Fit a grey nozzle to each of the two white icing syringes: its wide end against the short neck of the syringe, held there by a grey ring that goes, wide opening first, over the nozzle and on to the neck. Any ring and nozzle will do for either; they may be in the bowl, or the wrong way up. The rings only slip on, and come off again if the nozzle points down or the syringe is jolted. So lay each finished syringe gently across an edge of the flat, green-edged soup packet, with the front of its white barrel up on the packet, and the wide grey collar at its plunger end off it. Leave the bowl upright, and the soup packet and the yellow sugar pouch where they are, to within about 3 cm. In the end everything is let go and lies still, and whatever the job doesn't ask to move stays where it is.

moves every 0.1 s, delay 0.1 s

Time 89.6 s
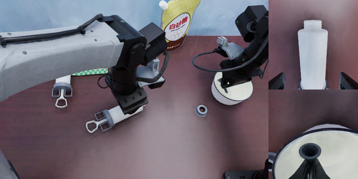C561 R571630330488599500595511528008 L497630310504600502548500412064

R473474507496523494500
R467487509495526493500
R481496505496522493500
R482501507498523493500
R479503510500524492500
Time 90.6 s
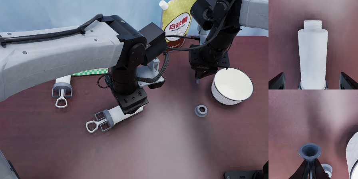C561 R550634334497600497599503488008 L497630310504600502548500412064

R499521508504508496500
R502517508504506497500
R503514508504505497500
R503511508504504497500
R503507507503503497500
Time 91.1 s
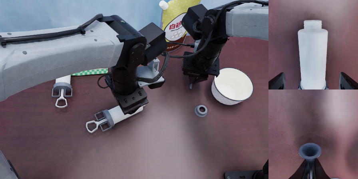C561 R549642335498600497598502481008 L497630310504600502548500412064

R504506506503502497500
R504506506503501497500
R504508504503501497500
R504508504502501496500
R504506504502501496500
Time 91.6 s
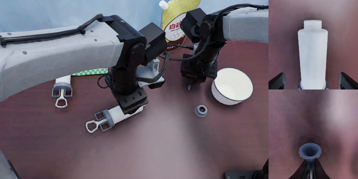C561 R549645335498600498598502480008 L497630310504600502548500412064

R504503505502501497500
R505501505503500497500
R505500504503500497500
R505499504502500497500
R505499504502500497500
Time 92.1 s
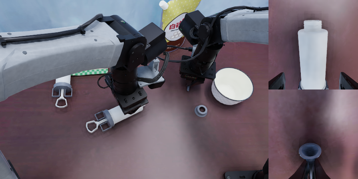C561 R549646335498600498598502479008 L497630310504600502548500412064

R505499503502500497500
R505499503502500497500
R505499503502500497500
R503499502
hold
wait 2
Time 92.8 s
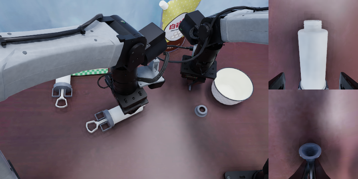C561 R550646336501600500598499480008 L497630310504600502548500412064

hold
R499499500500500501519
R499499500500500501519
R499499500500500501512
hold
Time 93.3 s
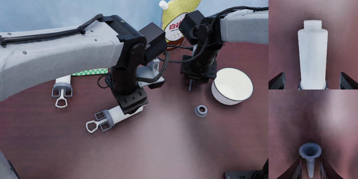C561 R550646336501600500598499480025 L497630310504600502548500412064

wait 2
R499488499505500499500 L501510501
R498478498511500497500 L501518501
R499477498511500497500 L501519501
R499480502516500496500 L500525500
R501488506517501495500 L501527500
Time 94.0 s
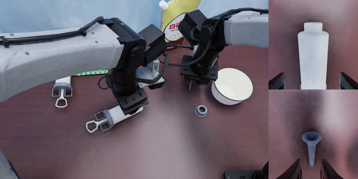C561 R549641335502600509598500481025 L498632311504600502548500412064

R503494504517501494500 L501528500
R501494508513501496500 L501522499
R500492511515502497500 L501520499
R500492511515502497500 L501518499
R500492507516502497500 L500519498
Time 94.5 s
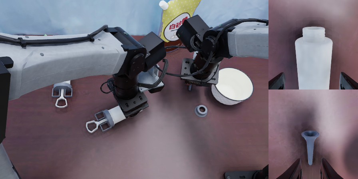C561 R550641333507597521598497481025 L499637311505600503548500412064

R500491508516502498500 L499520498
R500491510514502498500 L499518497
R500490510519503498500 L499518497
R500489508524503498500 L499518497
R500489507521503499500 L499516497
